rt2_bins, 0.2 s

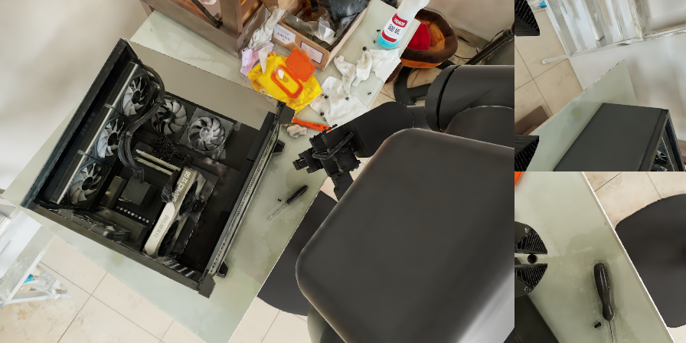R 169 -186 58, 22 0 -98, 46 88 10, 10. L 268 546 265, 71 -41 -58, -50 -87 0, 105. Camera 168 48 897, 11 -17 -98, -84 -54 0

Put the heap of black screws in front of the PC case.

0 132 164 126 118 125 165 255 128 128 128 128 128 128 0
